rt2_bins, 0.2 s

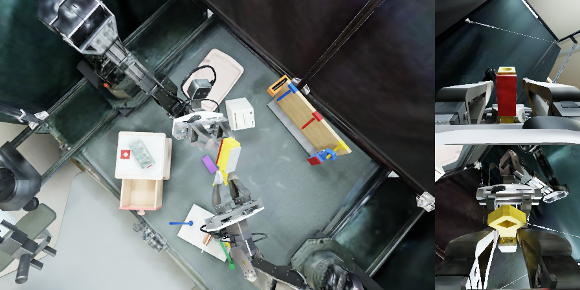R -6 -19 310, 46 89 -6, -69 40 60, 22. L 41 25 340, 5 -81 59, -71 38 59, 41. Camera -29 -15 885, 11 10 -99, 69 -72 0

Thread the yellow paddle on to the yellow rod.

0 125 122 127 129 142 127 255 126 137 111 136 125 130 78
